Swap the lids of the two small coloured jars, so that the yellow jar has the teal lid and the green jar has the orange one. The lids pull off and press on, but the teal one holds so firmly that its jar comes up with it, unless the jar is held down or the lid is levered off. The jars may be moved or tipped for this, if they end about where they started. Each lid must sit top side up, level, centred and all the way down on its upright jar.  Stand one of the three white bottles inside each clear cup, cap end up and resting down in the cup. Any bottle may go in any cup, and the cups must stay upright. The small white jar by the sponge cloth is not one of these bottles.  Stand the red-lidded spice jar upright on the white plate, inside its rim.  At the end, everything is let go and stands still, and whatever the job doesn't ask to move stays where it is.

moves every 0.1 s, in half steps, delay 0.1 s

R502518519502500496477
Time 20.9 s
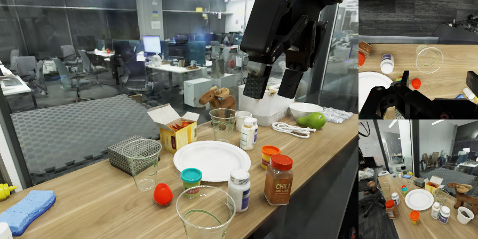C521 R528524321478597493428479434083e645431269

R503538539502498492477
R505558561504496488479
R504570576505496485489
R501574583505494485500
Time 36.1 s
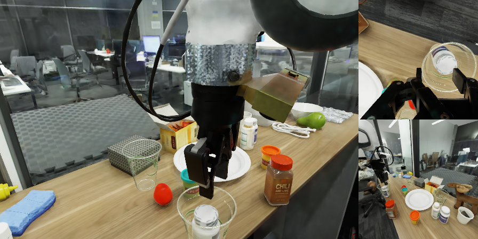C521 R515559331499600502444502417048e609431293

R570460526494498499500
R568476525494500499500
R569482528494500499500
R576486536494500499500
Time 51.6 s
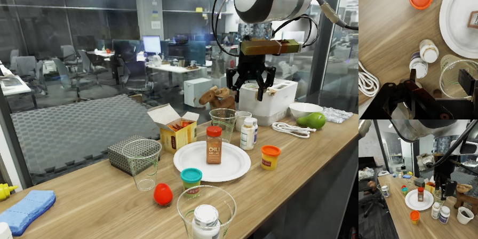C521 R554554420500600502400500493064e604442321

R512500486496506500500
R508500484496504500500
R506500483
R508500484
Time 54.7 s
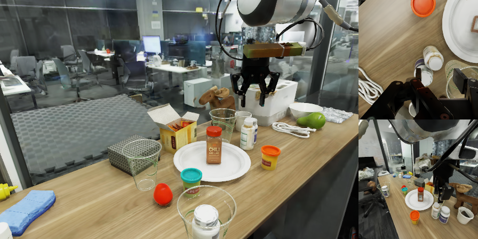C521 R556558417501600499400501496049e604442321

R489550512
R490544515
R489536517
R490534515
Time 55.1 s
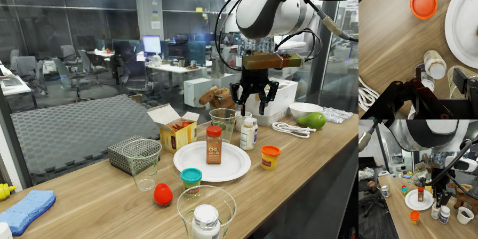C521 R556564416502600498400501496049e603444323

R490532515
R490532515
R490532515
R490532515
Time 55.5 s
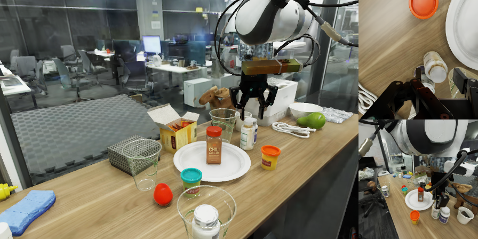C521 R555567416502600498400501496049e602445324

R490528515
R492522516
R492516516
R492512516
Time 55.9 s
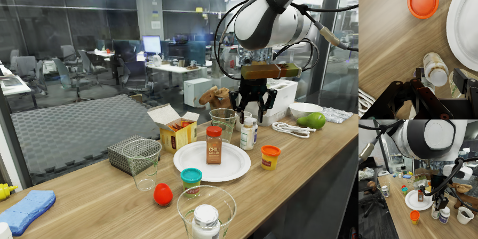C521 R555570416502600498400502496049e601446324

R492512516
R494510513
R496508507
R497506505
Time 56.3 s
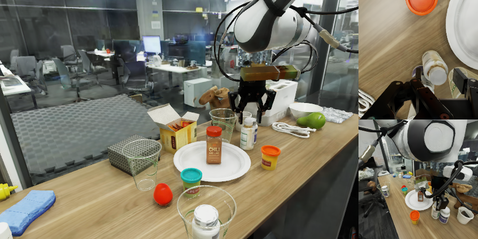C521 R555571417501600500400501496049e601446325

R497504505
R497502505
R497502505
R497502505
R497502505
R497502505
R497504505
R498504504
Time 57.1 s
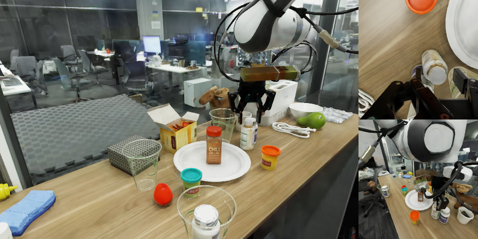C521 R554571418501600500400501496049e601446325

hold
hold
hold
hold
R499500502500498500460
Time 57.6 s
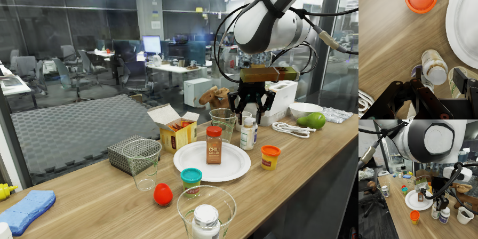C521 R554571418500600500400501496049e601446325

R499500502500498500460
R499500502500498500460
R501500503500498500463
R501500503500498500472
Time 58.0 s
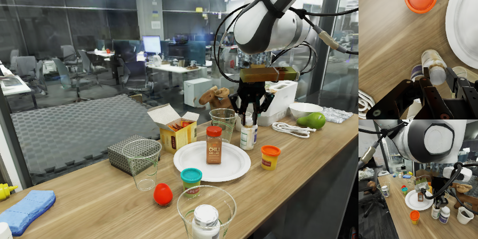C521 R554571418500600500400500496027e601446325

R501500503500498500473
R501500503500498500473
hold
hold
hold
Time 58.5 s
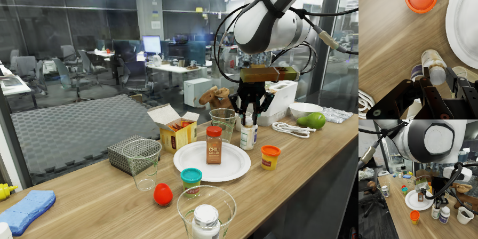C521 R554571418500600500400500496027e601446325

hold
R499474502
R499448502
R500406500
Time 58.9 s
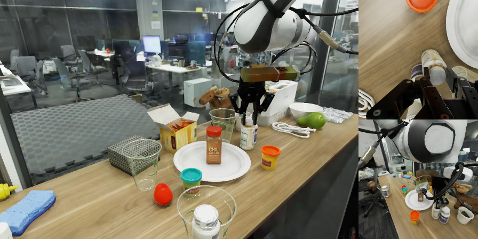C521 R554571419500600501400500495027e601446325

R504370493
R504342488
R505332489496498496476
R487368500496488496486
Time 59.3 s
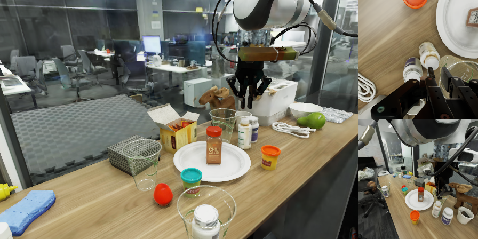C521 R552555421498600502400498495010e603443322

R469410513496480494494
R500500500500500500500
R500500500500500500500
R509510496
